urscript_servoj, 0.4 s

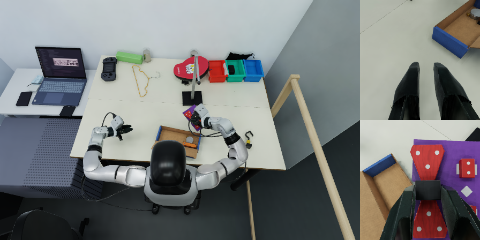R joints -49 -60 17 -14 80 72 8, 327 -98 181, 50 59 -64, 71 -70 -9, 26. L joints -18 85 -31 15 -61 -1 -61, 296 238 127, 48 -72 -51, -82 -57 2, 14. Camera -186 -34 1072, 49 1 -87, 3 -100 1
servoj([-0.8508, -1.0475, 0.2929, -0.2383, 1.3927, 1.2630, 0.1384]) # right
rq_move(175) # right
servoj([-0.3129, 1.4859, -0.5478, 0.2657, -1.0622, -0.0203, -1.0732]) # left
rq_move(211) # left

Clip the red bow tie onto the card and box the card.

servoj([-0.8855, -1.0806, 0.3433, -0.2229, 1.2901, 1.2732, 0.2388]) # right
rq_move(216) # right
servoj([-0.3106, 1.4910, -0.5462, 0.2645, -1.0663, -0.0214, -1.0676]) # left
rq_move(210) # left
